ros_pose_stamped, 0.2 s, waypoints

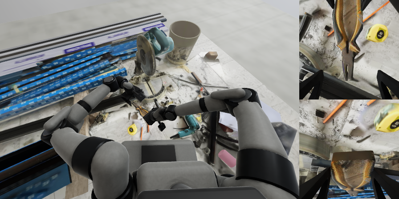R 345 57 190, 35 36 -86, -69 72 2, 56. L 423 146 261, -21 -21 -96, -74 67 2, 75. Camera 57 79 946, 48 -4 -88, -2 -100 3
right_pose: {position: {x: 0.3453, y: 0.0575, z: 0.1897}, orientation: {x: -0.359, y: 0.896, z: 0.106, w: 0.239}}
right_gripper: {position: 0.0559}
left_pose: {position: {x: 0.4232, y: 0.1461, z: 0.2613}, orientation: {x: 0.400, y: -0.904, z: 0.052, w: 0.140}}
left_gripper: {position: 0.0750}

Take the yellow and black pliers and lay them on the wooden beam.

right_pose: {position: {x: 0.3499, y: 0.0644, z: 0.1966}, orientation: {x: -0.370, y: 0.890, z: 0.111, w: 0.244}}
right_gripper: {position: 0.0154}
left_pose: {position: {x: 0.4231, y: 0.1459, z: 0.2613}, orientation: {x: 0.400, y: -0.905, z: 0.052, w: 0.139}}
left_gripper: {position: 0.0765}
